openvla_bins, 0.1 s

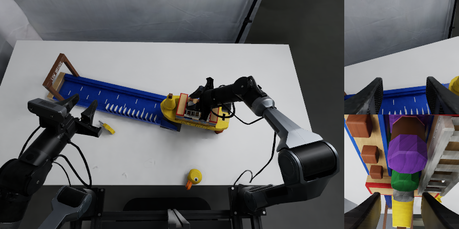R 76 -45 780, -64 12 76, -21 92 -33, 42. L -232 -33 551, 27 -70 66, 94 34 -3, 46. Camera 851, 2 -38 -92

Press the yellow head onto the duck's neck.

133 128 121 129 128 127 111 128 128 128 128 128 128 117
